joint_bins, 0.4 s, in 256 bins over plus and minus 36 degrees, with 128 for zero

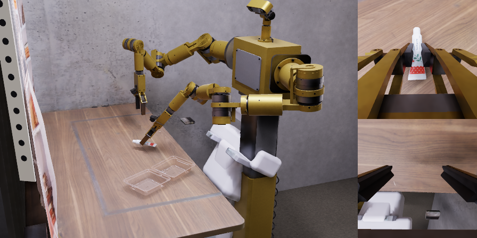R joints -47 40 85 -100 58 135 28, 428 -462 90, 0 0 -100, 2 -100 0, 91. L joints 6 109 22 -56 -58 51 -74, 492 -167 48, 48 -40 -78, -59 -81 5, 16. Camera 981 1677 856, -32 -88 -34, -94 34 0

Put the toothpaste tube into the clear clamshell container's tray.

128 128 128 128 128 128 128 255 122 120 123 113 130 134 124 27
